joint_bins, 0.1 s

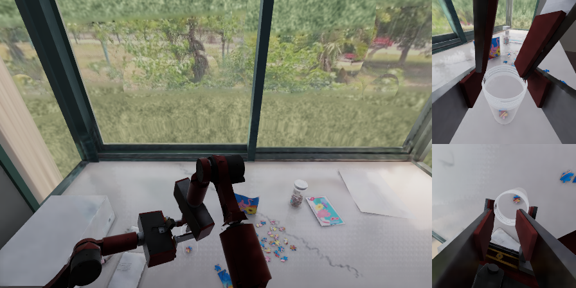R joints 146 -133 -80 -58 -26 99 76, 518 92 152, 22 22 -95, -81 -51 -30, 27. L joints -94 -77 132 -117 -36 42 22, 521 92 125, 44 -84 -30, -89 -47 0, 49. Torso joints 313. Base. Camera 86 0 723, 85 0 -52, 0 -100 0

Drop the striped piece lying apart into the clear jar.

128 128 128 124 128 133 127 73 128 128 128 128 128 128 128 107 128 128 128 128
